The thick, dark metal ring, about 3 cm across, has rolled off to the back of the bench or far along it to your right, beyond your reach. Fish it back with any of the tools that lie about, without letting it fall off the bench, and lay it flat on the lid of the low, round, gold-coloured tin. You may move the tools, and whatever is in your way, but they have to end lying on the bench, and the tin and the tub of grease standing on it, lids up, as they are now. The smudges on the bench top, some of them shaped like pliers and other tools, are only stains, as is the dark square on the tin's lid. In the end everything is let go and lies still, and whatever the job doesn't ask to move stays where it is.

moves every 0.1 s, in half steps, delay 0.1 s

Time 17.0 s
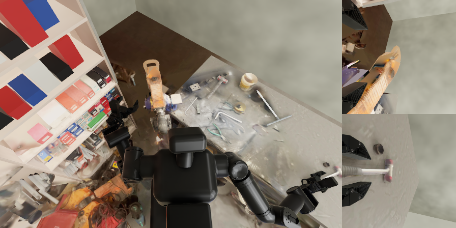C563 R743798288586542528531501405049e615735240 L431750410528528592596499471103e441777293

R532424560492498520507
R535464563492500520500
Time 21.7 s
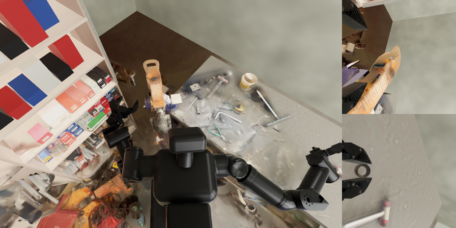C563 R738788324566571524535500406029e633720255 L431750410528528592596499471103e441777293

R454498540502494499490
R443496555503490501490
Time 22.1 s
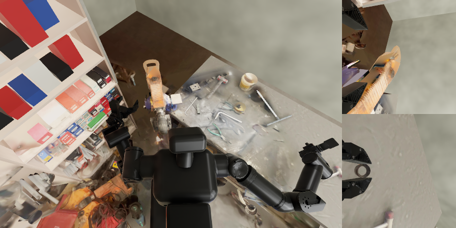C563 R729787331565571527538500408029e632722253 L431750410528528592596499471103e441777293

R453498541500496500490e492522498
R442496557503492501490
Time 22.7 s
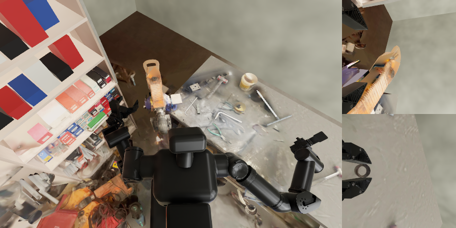C563 R717787342564571530543499410029e630725253 L431750410528528592596499471103e441777293

R464498533
R463498531501496502490
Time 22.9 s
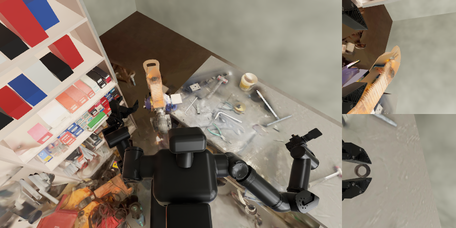C563 R712786346564570532545500411029e630726254 L431750410528528592596499471103e441777293

R453498541500494500490
R443496555502490499490
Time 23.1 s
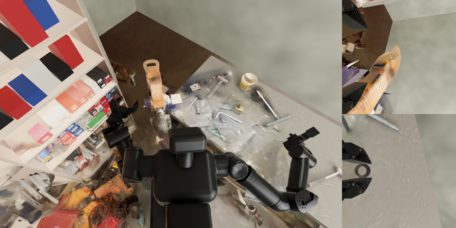C563 R709786349563571532546500411029e630727254 L431750410528528592596499471103e441777293

R464496536
R464496533501496502490
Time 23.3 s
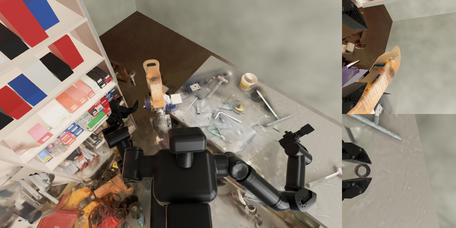C563 R703786353562571534548500412029e630727255 L431750410528528592596499471103e441777293

R454496543500494500490
R441494556502490499490
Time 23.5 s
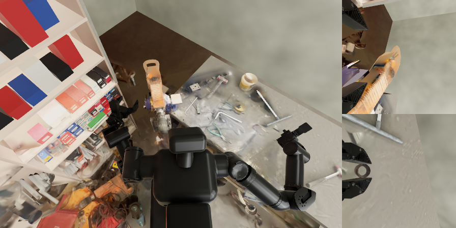C563 R700786356562571534549500413029e631728256 L431750410528528592596499471103e441777293

R464496536e500516514
R463498534501496502490e501516516
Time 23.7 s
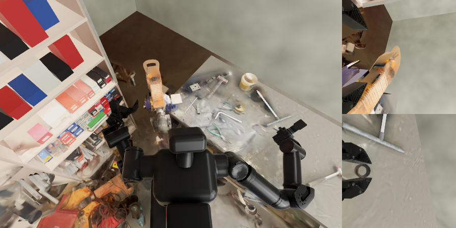C563 R695786361561571536552500414029e631729257 L431750410528528592596499471103e441777293

R454496543500496500490
R441494556500492500490
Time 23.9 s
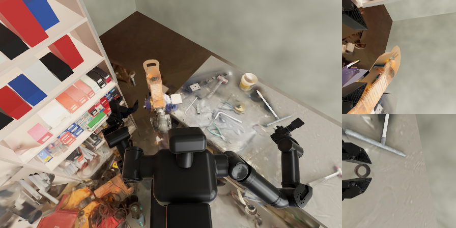C563 R691786364560571536552500415029e631730259 L431750410528528592596499471103e441777293

R462494537503494501490
R463496534503494501490
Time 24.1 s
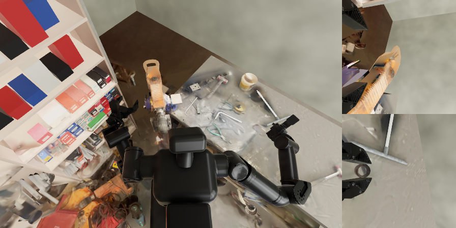C563 R686785368559571538554500416029e632730261 L431750410528528592596499471103e441777293

R453496541500494500490
R440494554500490500490
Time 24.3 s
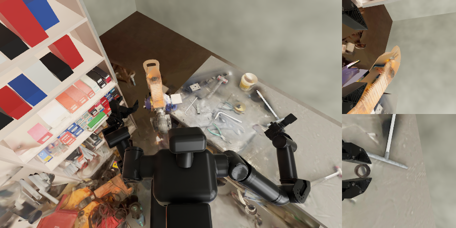C563 R683785371559571539555500417029e633731262 L431750410528528592596499471103e441777293

R464494536502494499490
R464498533500494500490
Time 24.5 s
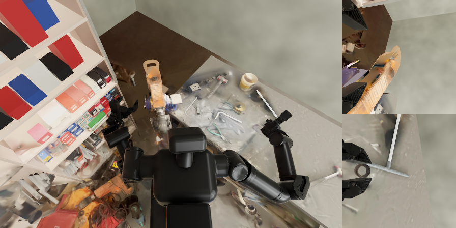C563 R677785376558571541558500418029e634730265 L431750410528528592596499471103e441777293

R453498541500494500490
R440492554502492499490
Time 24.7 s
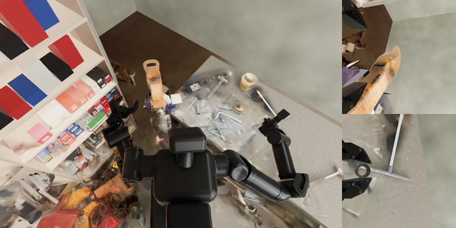C563 R674785379557571541559500419029e634730267 L431750410528528592596499471103e441777293

R463496534
R463496534500494500490
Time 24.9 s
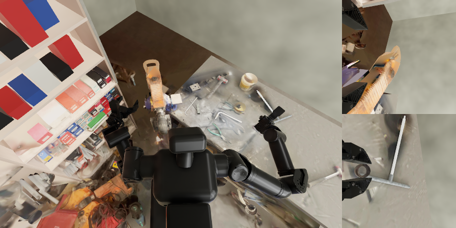C563 R669785383556571543560500420029e636730271 L431750410528528592596499471103e441777293

R452496544500494500490
R443494552502492499490e510498544
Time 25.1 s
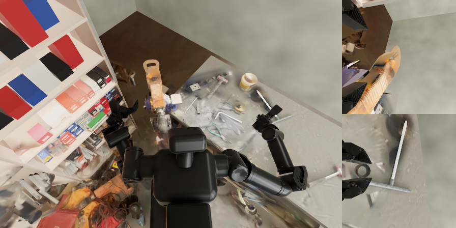C563 R665785386556571543562500421029e636729274 L431750410528528592596499471103e441777293

R463494531502494499490e503502527
R463494534500494500490
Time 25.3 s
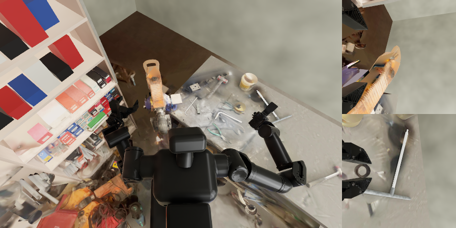C563 R660785391555571545563500423029e637729278 L431750410528528592596499471103e441777293

R452494544500494500490
R445492551502492499490
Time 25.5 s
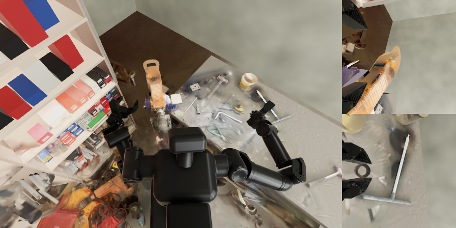C563 R656784394554571545565500424029e638728281 L431750410528528592596499471103e441777293

R466494532
R466494532500494500490
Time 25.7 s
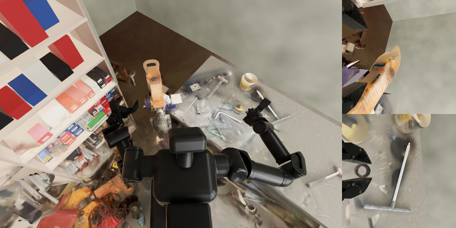C563 R651784398553571547566500425029e639726286 L431750410528528592596499471103e441777293

R454496543500494500490
R448492551502494499490
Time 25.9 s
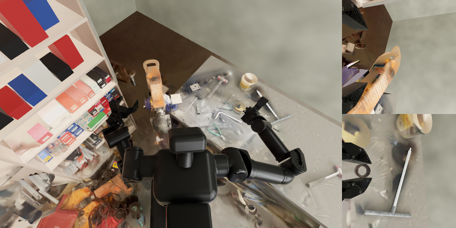C563 R647784401551571548568500427029e640725289 L431750410528528592596499471103e441777293

R467490534
R467490536503496501490
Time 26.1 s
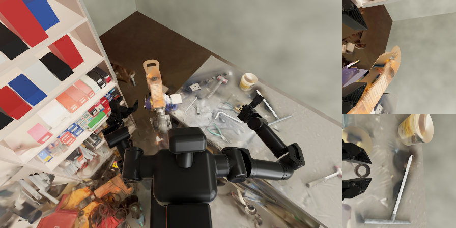C563 R642784405551571549569500428030e639725294 L431750410528528592596499471103e441777293

R462498540502494499490
R455498541503494501490
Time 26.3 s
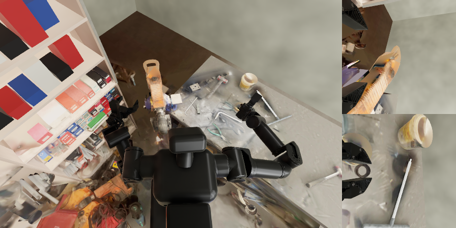C563 R639784409550571550571500429030e638728297 L431750410528528592596499471103e441777293

R467494534
R476504525500498500490
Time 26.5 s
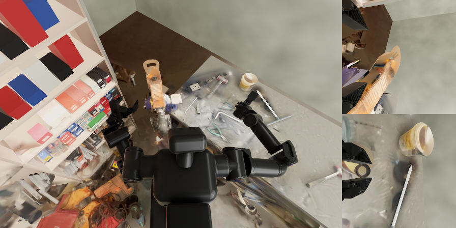C563 R635784412549571551572500430030e636732300 L431750410528528592596499471103e441777293

R483512518
R489514512
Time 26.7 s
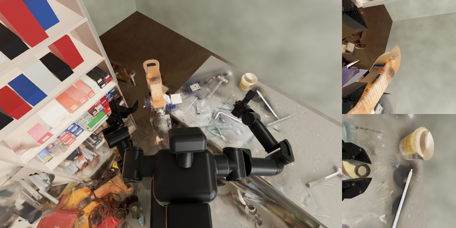C563 R632785414549571551572500431030e634734302 L431750410528528592596499471103e441777293

R492512510500498500490e498502508
R496510508e500496507
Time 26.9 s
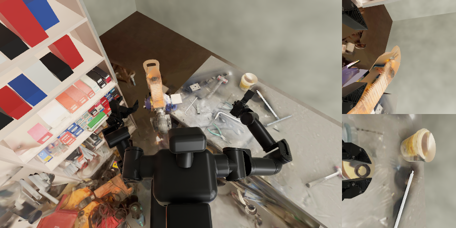C563 R631786415548571551573500431030e633736303 L431750410528528592596499471103e441777293

R497506507
R497506507
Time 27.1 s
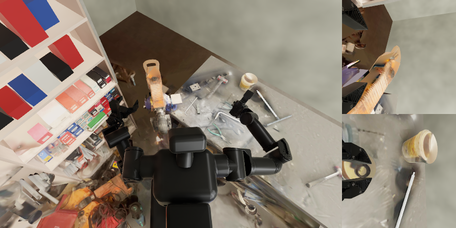C563 R630788416548571551573500432030e633736304 L431750410528528592596499471103e441777293

R496506508
R494506506
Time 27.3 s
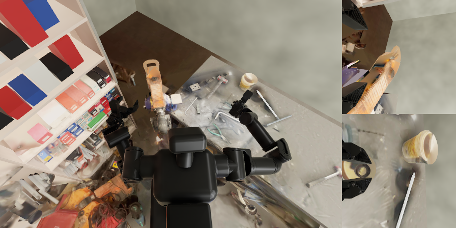C563 R630788416548571551573500432030e633736304 L431750410528528592596499471103e441777293

R496504505
R499502503
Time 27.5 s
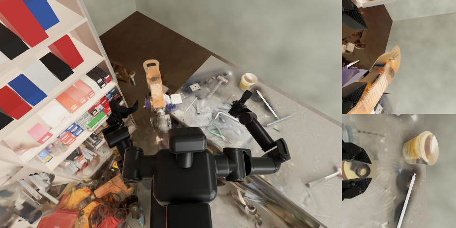C563 R629789417548571551573500432030e632737305 L431750410528528592596499471103e441777293

hold
hold
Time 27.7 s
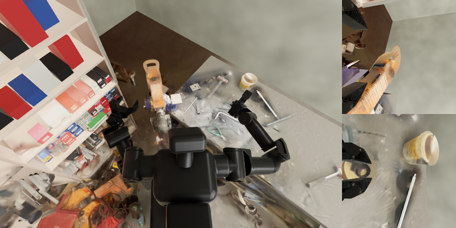C563 R629789417548571551573500432030e632737305 L431750410528528592596499471103e441777293

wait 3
R501506502
R503510501
R503510501
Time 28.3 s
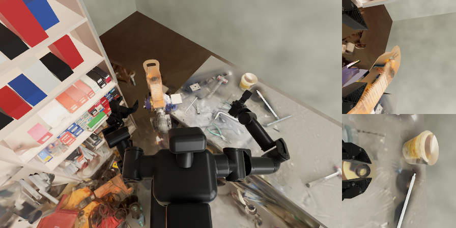C563 R630789417548571551573500432030e632738305 L431750410528528592596499471103e441777293

R503510501
R502512499
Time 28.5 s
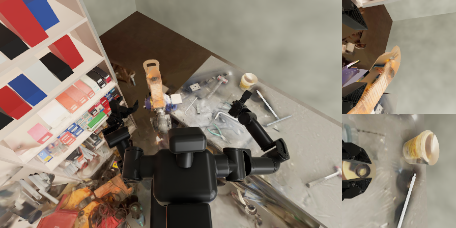C563 R630790418548571552573500432030e632738305 L431750410528528592596499471103e441777293

R503514498
R502508499
